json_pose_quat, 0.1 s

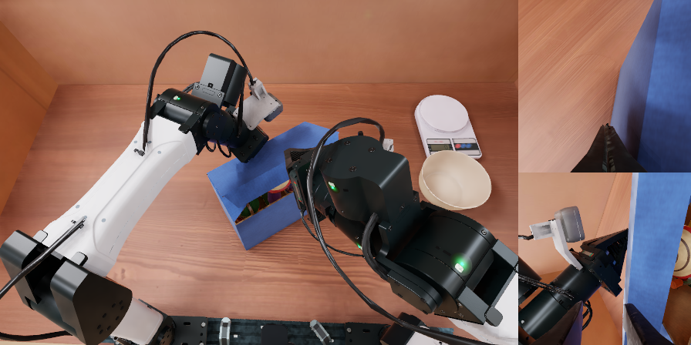R 263 -22 359, 72 46 -52, -44 -27 -85, 29. L 380 44 238, 36 -39 -85, -74 -67 -1, 0. Camera 49 6 752, 44 5 -90, 3 -100 -4
{"right": {"position": [0.263, -0.022, 0.359], "rotation": [0.429, -0.763, 0.422, -0.236], "gripper": 0.029}, "left": {"position": [0.380, 0.044, 0.238], "rotation": [0.110, 0.877, -0.392, 0.254], "gripper": 0.000}}

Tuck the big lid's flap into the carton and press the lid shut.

{"right": {"position": [0.265, -0.022, 0.333], "rotation": [0.424, -0.768, 0.420, -0.232], "gripper": 0.030}, "left": {"position": [0.377, 0.043, 0.235], "rotation": [0.113, 0.878, -0.394, 0.249]}}
